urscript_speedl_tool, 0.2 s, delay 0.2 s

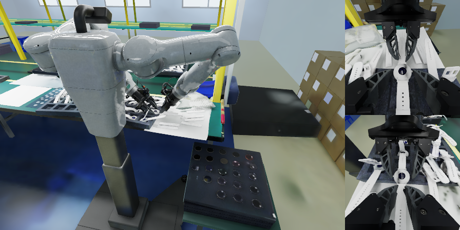R -63 571 889, -60 78 16, 27 1 96, 19. L -108 578 902, 71 67 -21, -29 1 -96, 51. Camera 612, 0 56 83, 100 0 0

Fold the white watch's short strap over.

speedl(in_tool([0.009, -0.004, -0.023, -0.02, 0.28, 0.00]), a=5) # right
rq_move(255) # right
speedl(in_tool([-0.012, 0.005, -0.019, -0.01, 0.00, 0.00]), a=5) # left
rq_move(92) # left
